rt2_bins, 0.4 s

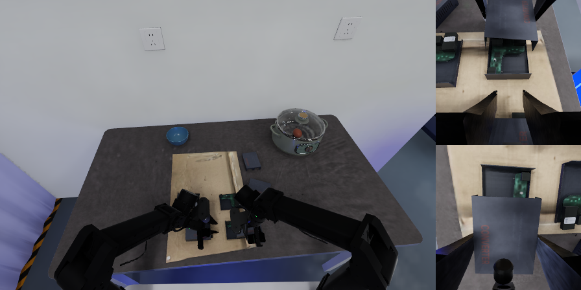R 244 -101 59, 12 9 -99, 99 3 13, 74. L 245 29 47, 1 -69 -72, -100 -1 0, 31. Camera -43 28 837, 67 -3 -74, -6 -100 -1

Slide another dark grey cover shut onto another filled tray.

0 128 135 112 129 126 127 162 128 128 128 128 128 128 171
